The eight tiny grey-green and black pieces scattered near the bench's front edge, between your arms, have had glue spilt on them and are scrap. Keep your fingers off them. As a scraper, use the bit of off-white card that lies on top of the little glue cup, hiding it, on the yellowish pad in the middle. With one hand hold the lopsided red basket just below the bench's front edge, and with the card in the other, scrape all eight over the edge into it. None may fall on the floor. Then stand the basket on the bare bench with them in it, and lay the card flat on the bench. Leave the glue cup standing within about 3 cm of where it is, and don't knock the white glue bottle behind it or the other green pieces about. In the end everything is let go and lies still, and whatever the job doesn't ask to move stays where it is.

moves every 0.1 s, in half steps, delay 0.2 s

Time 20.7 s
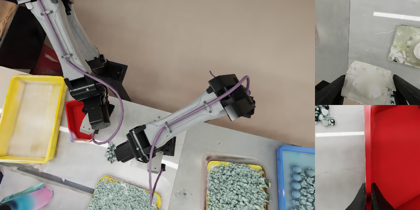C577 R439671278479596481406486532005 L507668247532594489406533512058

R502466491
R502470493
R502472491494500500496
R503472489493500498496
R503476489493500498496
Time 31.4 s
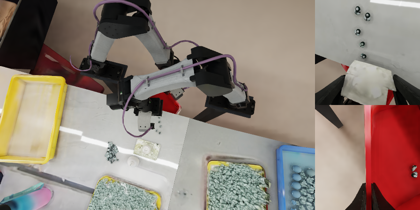C577 R512704315507595471425486436005 L496677283531595490405531508058

L499502424499506494490
L503508423498506492490
L505516422499508490490
L504520412499508490490
L506524428499506490490
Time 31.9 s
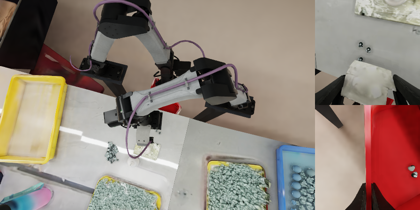C577 R512704315507595471425486436005 L495674270528596490404529508058

L512536441501506487490
L514544457501508487490
L511556487501508489490
L511562512501506489490
L515562527500504492490
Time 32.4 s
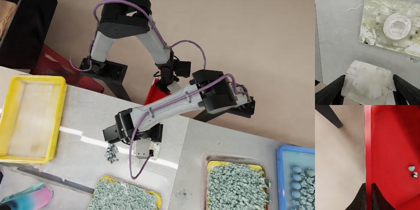C577 R512704315507595471425486436005 L495674259528595489405529509058

L515554535500504494490
L511540551
L506524556
L505510561
L506506564499496504490
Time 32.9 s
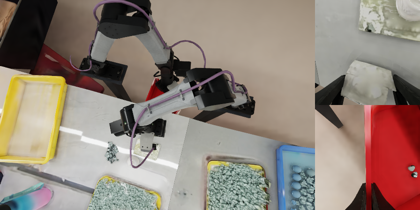C577 R512704315507595471425486436005 L500682265533594489407535513058

L509506566499494502490
L509506566499494502490
L511506567501494504490
L511506567501494504490
L511506567501494504490
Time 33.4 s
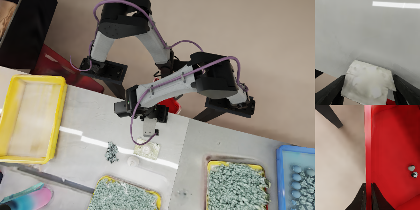C577 R512704315507595471425486436005 L502682279533594487407534513058

L511506567500494502490
L511492559500494502490
L509478549500494502490
L507462504500494502490
L513452464
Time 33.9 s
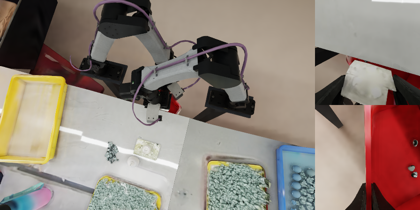C577 R512704315507595471425486436005 L505681292531594487406532513058

L517460430501496498490
L518470409501498498490
L516480403502502500490
L516490434501506498490
L516492434499510496490
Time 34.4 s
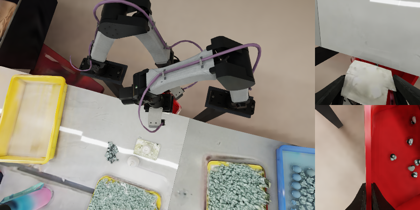C577 R512704315507595471425486436005 L506674285527596490404528508058

L514492426500510498490
L513490414500508500490
L510492427500506500490
L507490430498508500490
L502490434498510500490
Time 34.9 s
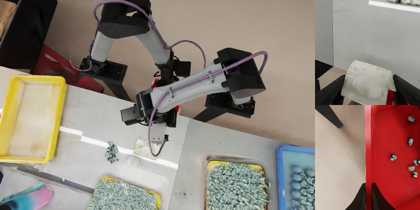C577 R512704315507595471425486436005 L509671270526596492404527508058

L497488433499508502490
L497488433499506502490
L500490442499506502490
L501494454498508500490
L501496463498506500490
